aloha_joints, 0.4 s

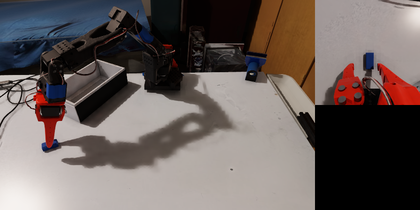R joints 46 44 -32 58 77, 224 224 37, 27 24 -93, 48 -87 -8, 36. Camera -28 503 362, 7 -76 -65, -100 -7 -3
[0.807, 0.761, -0.552, 1.012, 1.346, 0.32]

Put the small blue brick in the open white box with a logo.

[0.815, 0.835, -0.525, 0.909, 1.354, 0.31]
